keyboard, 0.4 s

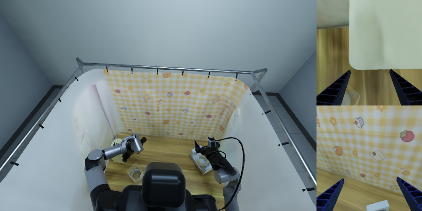R 322 925 487, -24 27 93, 97 -1 25, 103. L -272 1145 465, -50 87 8, 16 0 99, 81. Camera 1278, 0 75 66, 100 -1 0

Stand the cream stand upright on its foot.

L> a14 f26 w3 x1
